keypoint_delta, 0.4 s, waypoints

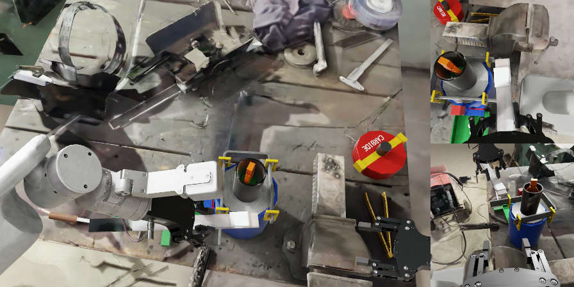R 238 606 140, -91 34 24, 25 0 97, 48. L -16 625 184, 67 75 2, 3 0 -100, 23. Camera 879, 0 89 46, 100 0 0

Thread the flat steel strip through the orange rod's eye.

R500500500499500496501500505 L554496502496499503502499457
